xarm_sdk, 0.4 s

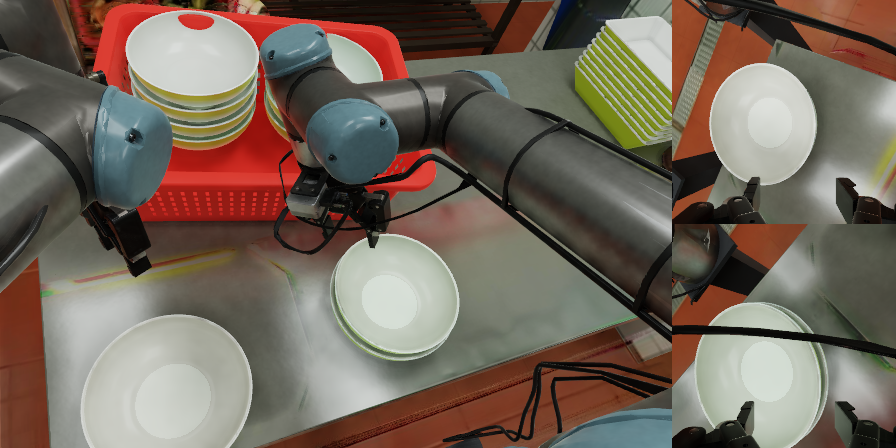R 393 -238 173, -29 -32 -90, 59 68 -43, 68. L 397 72 241, -36 -14 -92, 82 42 -38, 64. Camera 88 16 775, 46 -33 -83, -32 -93 19
right.set_servo_cartesian([393.4, -237.5, 173.4, -154.4, -0.2, 138.7])
right.set_gripper_position(662)
left.set_servo_cartesian([396.6, 71.8, 241.2, -157.4, -1.8, 116.3])
left.set_gripper_position(623)

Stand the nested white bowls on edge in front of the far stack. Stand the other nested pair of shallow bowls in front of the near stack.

right.set_servo_cartesian([389.3, -236.5, 130.8, -153.8, 0.0, 138.6])
right.set_gripper_position(663)
left.set_servo_cartesian([359.9, 88.5, 139.6, -154.0, -0.2, 108.4])
left.set_gripper_position(658)
